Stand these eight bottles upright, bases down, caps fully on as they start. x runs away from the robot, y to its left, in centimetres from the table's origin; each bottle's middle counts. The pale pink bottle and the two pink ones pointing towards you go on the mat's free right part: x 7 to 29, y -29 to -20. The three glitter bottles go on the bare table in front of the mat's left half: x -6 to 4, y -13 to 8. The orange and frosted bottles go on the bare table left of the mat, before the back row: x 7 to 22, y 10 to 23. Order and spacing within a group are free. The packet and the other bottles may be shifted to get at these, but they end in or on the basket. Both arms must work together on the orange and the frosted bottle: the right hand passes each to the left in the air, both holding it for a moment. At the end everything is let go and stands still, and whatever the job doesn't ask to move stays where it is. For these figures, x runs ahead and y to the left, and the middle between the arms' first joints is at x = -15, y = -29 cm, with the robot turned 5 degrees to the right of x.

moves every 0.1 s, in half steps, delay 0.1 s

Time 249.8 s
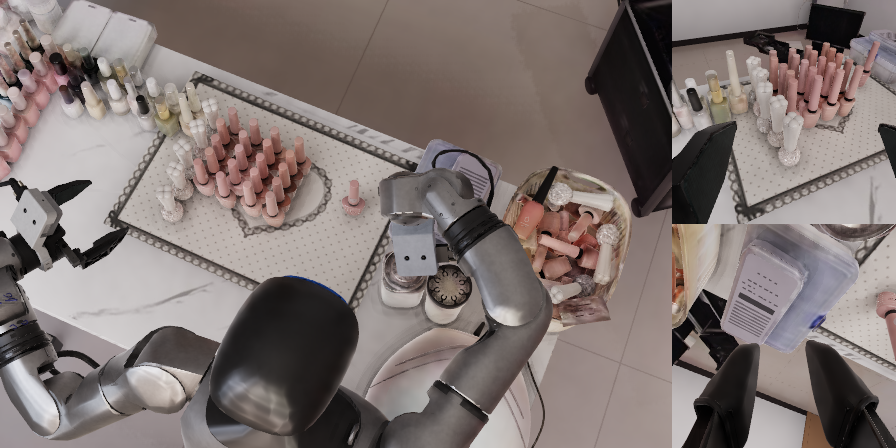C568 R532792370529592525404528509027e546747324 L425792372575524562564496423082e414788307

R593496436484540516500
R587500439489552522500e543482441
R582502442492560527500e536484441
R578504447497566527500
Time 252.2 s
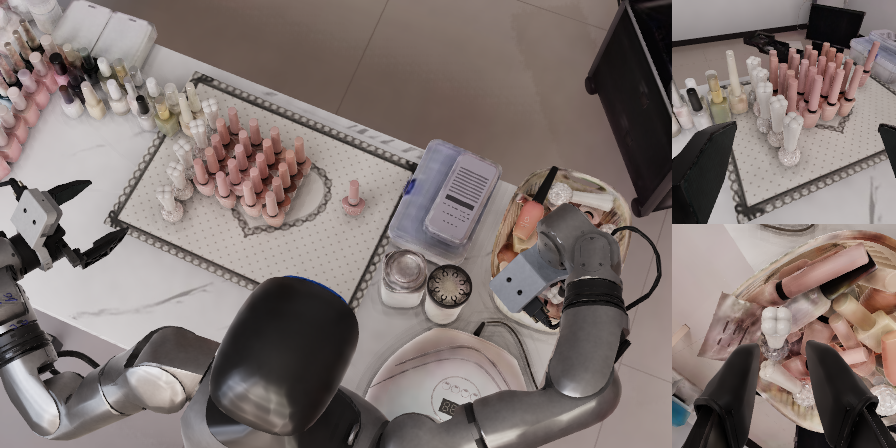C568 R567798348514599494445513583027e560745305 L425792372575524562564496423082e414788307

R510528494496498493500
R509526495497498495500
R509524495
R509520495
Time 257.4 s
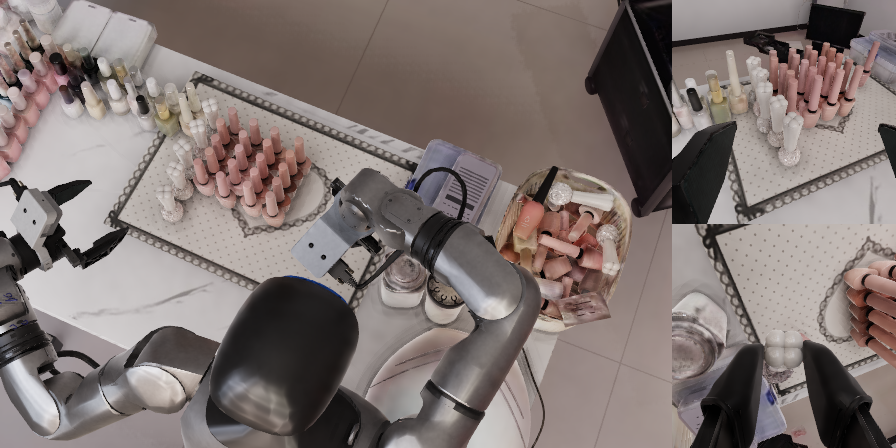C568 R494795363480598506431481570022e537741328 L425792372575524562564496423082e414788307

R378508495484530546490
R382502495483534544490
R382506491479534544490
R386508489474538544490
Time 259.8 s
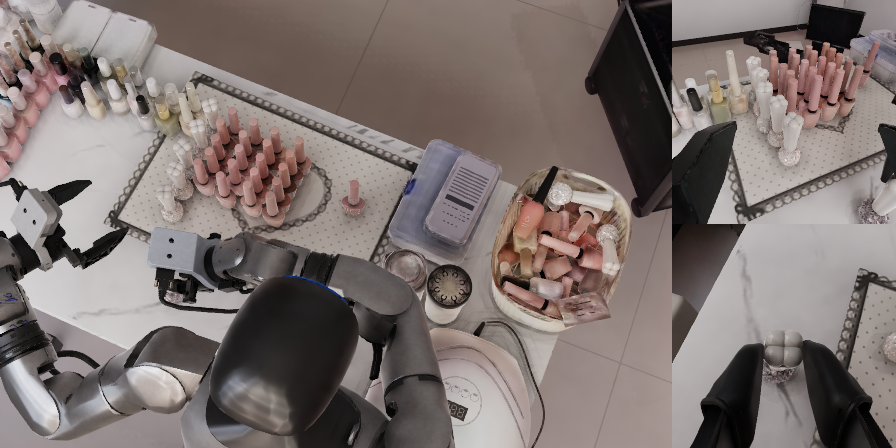C568 R440812355426567506507498600022e511773333 L425792372575524562564496423082e414788307

R499506494
R502506495
R503506496
R503506496
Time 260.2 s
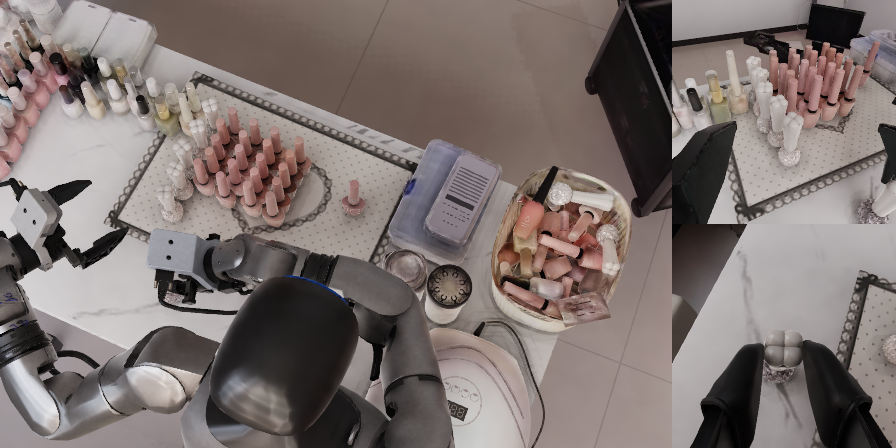C568 R439812355426567507507497600022e511773333 L425792372575524562564496423082e414788307

R503506498
R502504499
R502504499
R502504499
R502504499
R502504499
R502504499
R502504499
R502504499
R502504499
R502502499
R500500500
R500500500500500500514
R500500500500500500514
R500500500500500500512
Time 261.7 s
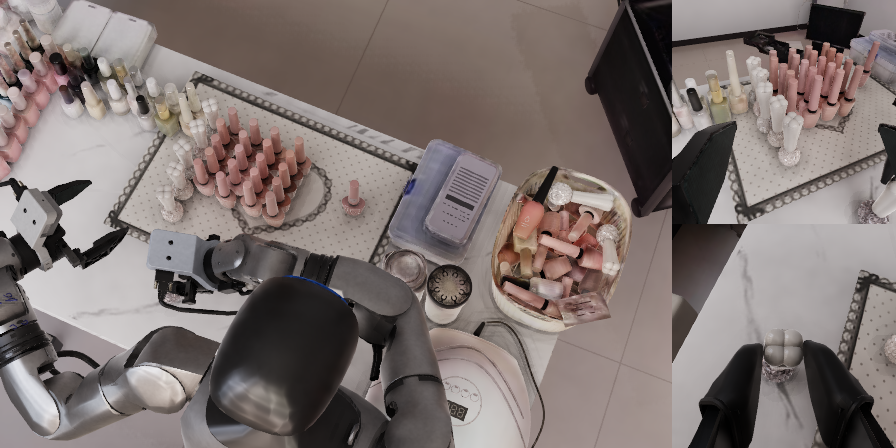C568 R440813355427568506507498600028e511773333 L425792372575524562564496423082e414788307

R493486504503500505500
R493486504503500505500
R492488502503500505500
R492490502
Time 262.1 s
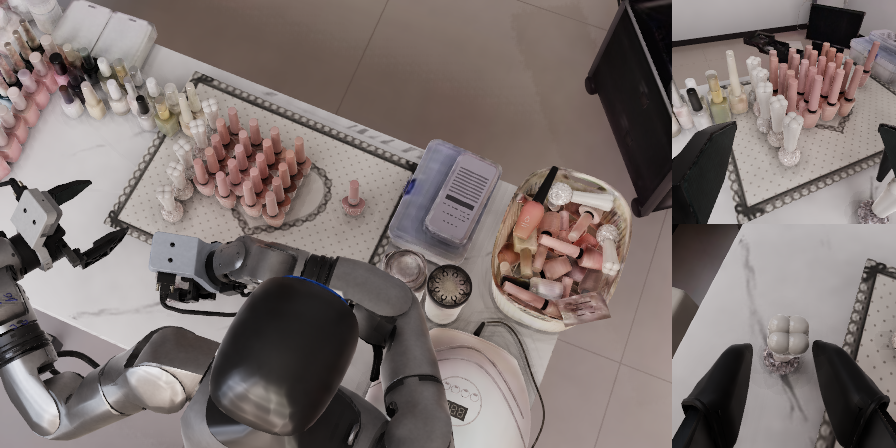C568 R440813355427568506507498600034e511774333 L425792372575524562564496423082e414788307

R501486502
R507482501
R520466495
R531456494
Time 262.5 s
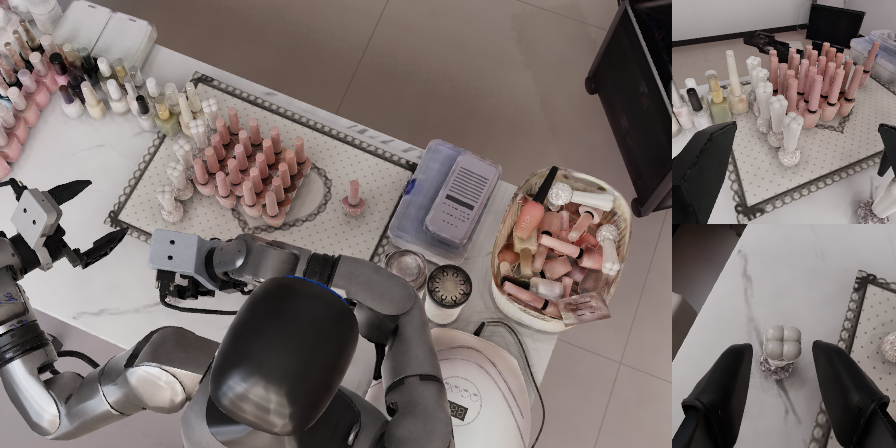C568 R441810355427568507507496600034e513772333 L425792372575524562564496423082e414788307

R553442500495504503493
R566436507491508505493
R589454523487520501495
R602476530485526497500
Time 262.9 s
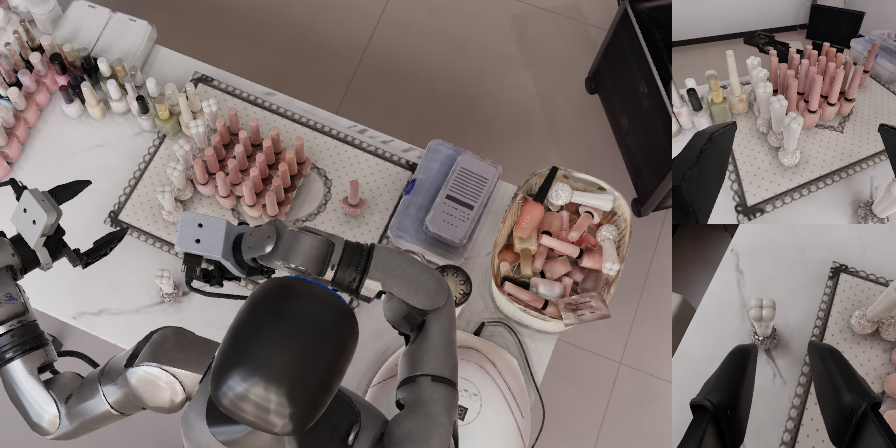C568 R451801358426567510512498599029e522769334 L425792372575524562564496423082e414788307

R613496537484534493500
R616506538486536492500
R611508534489536492500
R617508537491538492500
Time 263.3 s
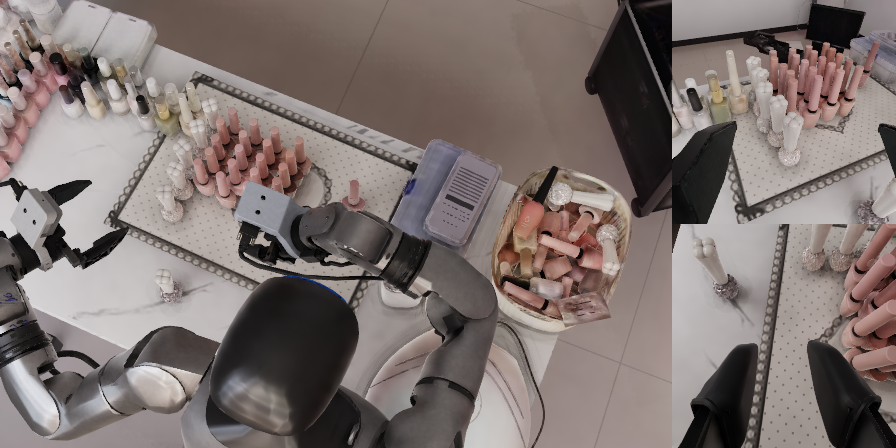C568 R472800365432571520532504595028e534768332 L425792372575524562564496423082e414788307

R617508533492538491500e551508472
R621508531494540490500e548508471
R623506527498540488500
R627500530503540485500
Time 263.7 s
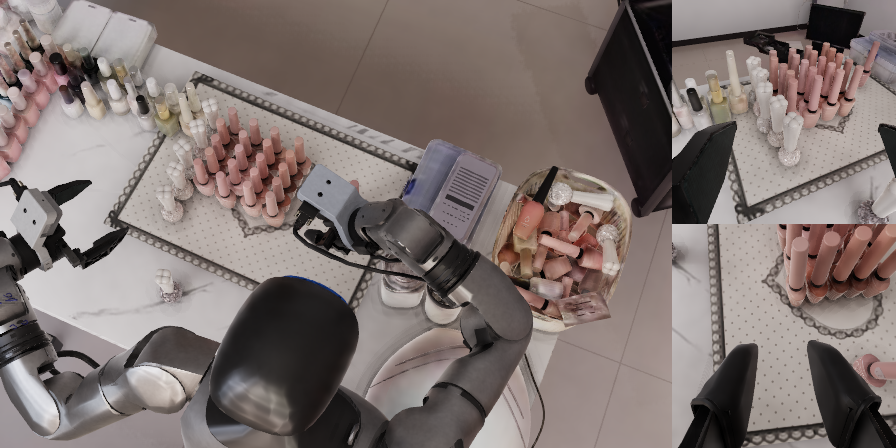C568 R493802371442575531554506584028e544769327 L425792372575524562564496423082e414788307

R627500522503540485500
R628500515503540485500
R631496509504540482500
R630492502504538482500
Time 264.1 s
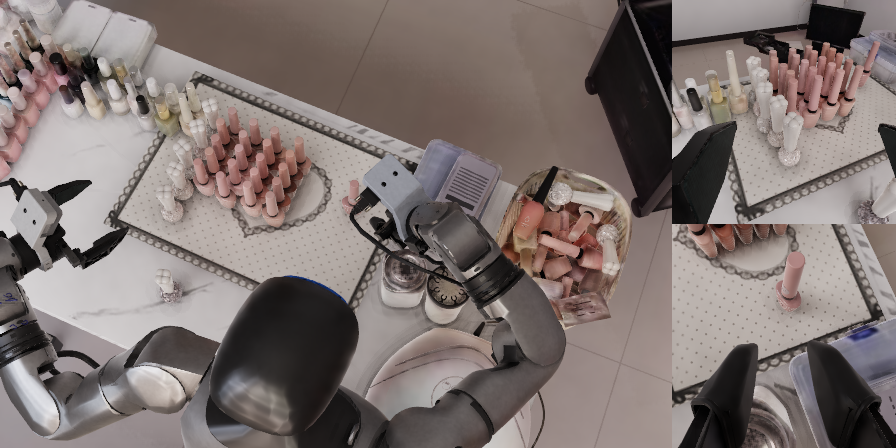C568 R518802374462580546575498566028e553767319 L425792372575524562564496423082e414788307

R625490494503538480500
R627488488504538479500
R629486480502538476500
R628484471502536476500
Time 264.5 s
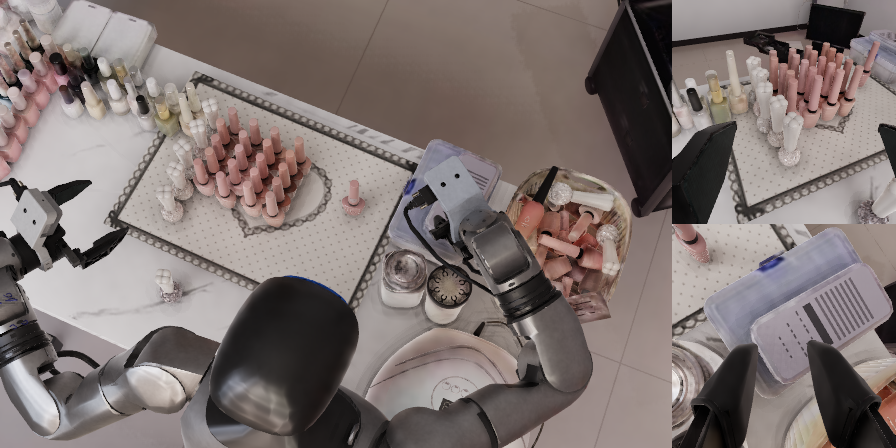C568 R540800372483582555587486547028e559764312 L425792372575524562564496423082e414788307

R624486463499534473500
R622486456498536471500
R618488449495534471500
R622490440492536470500
